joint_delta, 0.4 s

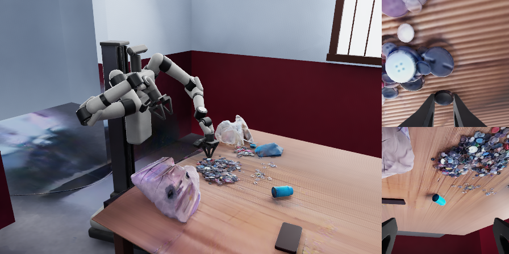R joints 47 79 110 -141 21 -68 -91, 279 -248 310, 56 0 -83, -2 100 -2, 89. L joints -50 27 -76 -97 -23 36 -63, 419 9 6, 4 -6 -100, -89 45 -6, 17. Camera 909 -1657 811, -32 88 -34, 94 34 0

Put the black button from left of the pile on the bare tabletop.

L478511503469512514483493
